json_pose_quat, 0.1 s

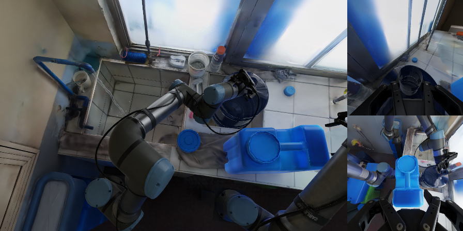R 259 -487 528, -5 42 -90, 99 12 0, 88. L 559 -321 253, 47 -67 -57, -82 -58 0, 52. Camera 69 -9 1245, 29 3 -96, 11 -99 0
{"right": {"position": [0.259, -0.487, 0.528], "rotation": [0.163, -0.645, -0.732, -0.146], "gripper": 0.088}, "left": {"position": [0.559, -0.321, 0.253], "rotation": [0.215, 0.788, -0.407, 0.410], "gripper": 0.052}}

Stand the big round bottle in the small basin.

{"left": {"position": [0.559, -0.321, 0.251], "rotation": [0.215, 0.788, -0.407, 0.409], "gripper": 0.011}}
